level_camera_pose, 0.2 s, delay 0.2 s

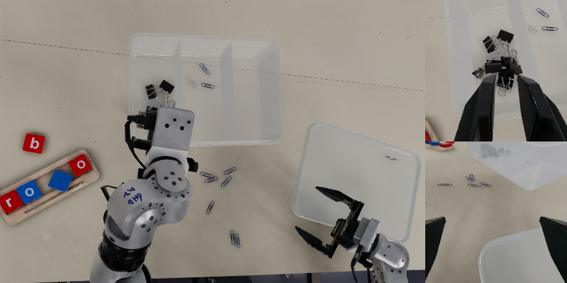R 355 645 -51, -84 20 51, 52 -1 85, 82. L 72 596 88, 7 73 68, 99 2 -13, 19. Camera 700, 25 96 11, 97 -25 0
R589661237416520551552499585082 L518649272507573568599502487019

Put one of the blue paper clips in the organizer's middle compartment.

L529647251527550582595500469017
